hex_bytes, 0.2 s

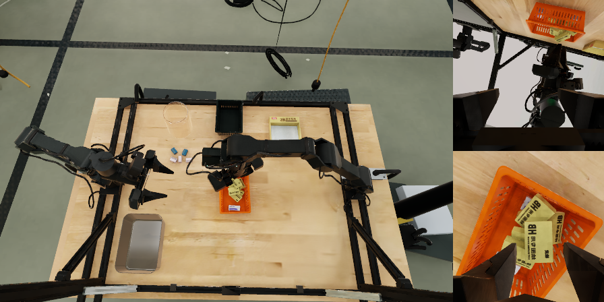R 37 910 292, 1 100 -4, 87 1 50, 37. L -181 808 242, 96 21 -17, 12 25 96, 80. Camera 1009, 0 92 40, 100 0 0

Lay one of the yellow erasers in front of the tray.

80480586B7EE7EA7C4884800800800800800800000
